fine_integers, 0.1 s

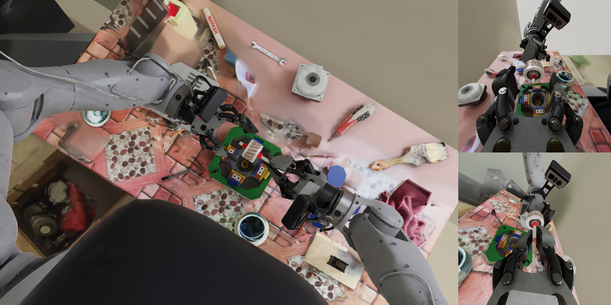R 343 -1 168, -1 100 -1, 87 1 50, 7. L 343 65 167, -2 -100 -1, -100 2 0, 61. Camera 198 8 1078, 13 8 -99, 54 -84 0
34257,-58,16792,-9101,-15920,-15760,670,34335,6538,16729,12048,-12284,11935,6097

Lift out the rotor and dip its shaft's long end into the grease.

34261,-62,16788,-9113,-15931,-15771,0,34373,5967,16725,12044,-12287,11961,6176
